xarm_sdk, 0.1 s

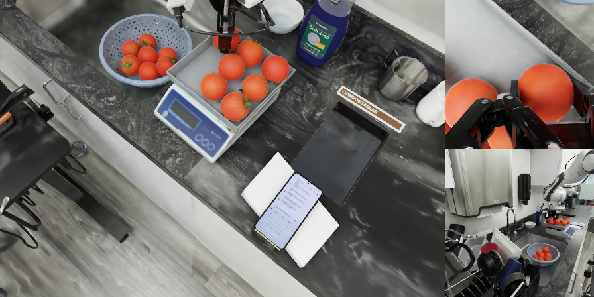R 570 -415 116, 8 1 -100, 81 59 7, 58. Camera 135 -717 672, 35 22 -91, 63 -78 6
arm.set_servo_cartesian([570.3, -415.5, 115.6, 175.9, 2.0, 126.0])
arm.set_gripper_position(562)

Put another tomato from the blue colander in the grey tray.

arm.set_servo_cartesian([576.9, -422.0, 111.1, 176.0, 3.0, 125.3])
arm.set_gripper_position(177)
